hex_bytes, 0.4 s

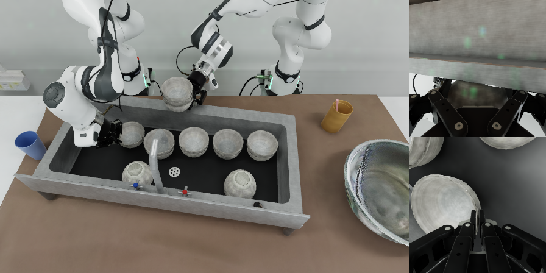R -322 826 566, 22 95 22, -68 31 -67, 8. L -90 759 697, -47 10 -88, 88 1 -47, 86. Camera 895, 1 81 58, 100 -2 0

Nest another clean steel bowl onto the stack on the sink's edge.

80D74567A7EE7F480BFFF800800800800800800118
